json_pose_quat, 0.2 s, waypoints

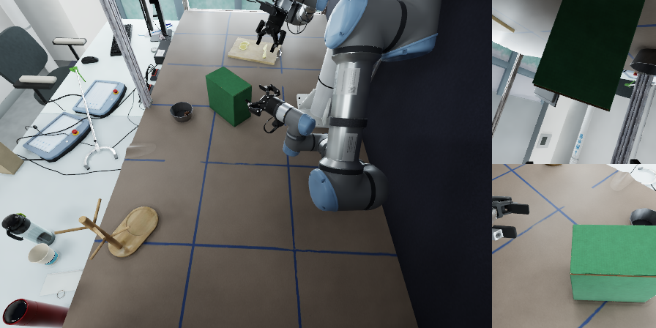R 339 -40 344, 36 38 -85, 72 -69 0, 87. L 388 196 267, 70 -71 -9, 65 68 -33, 88. Camera 397 1103 1008, 1 -57 -82, -100 -3 1
{"right": {"position": [0.339, -0.040, 0.344], "rotation": [0.108, -0.885, -0.377, -0.251], "gripper": 0.087}, "left": {"position": [0.388, 0.196, 0.267], "rotation": [0.570, 0.169, 0.718, -0.361], "gripper": 0.088}}

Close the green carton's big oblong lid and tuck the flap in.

{"right": {"rotation": [0.109, -0.884, -0.377, -0.252], "gripper": 0.088}, "left": {"position": [0.387, 0.195, 0.269], "rotation": [0.570, 0.169, 0.718, -0.362], "gripper": 0.087}}
